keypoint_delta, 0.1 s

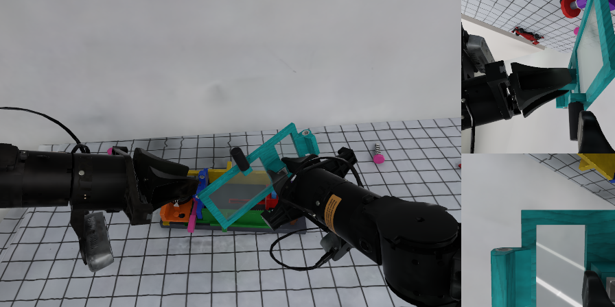R 66 335 278, -37 47 80, -80 28 -53, 22. L -73 296 234, 82 46 33, -47 23 85, 28. Camera 577, -3 72 69, 100 4 0

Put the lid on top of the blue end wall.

R500500500483506488517494512 L519509511500499498496502506
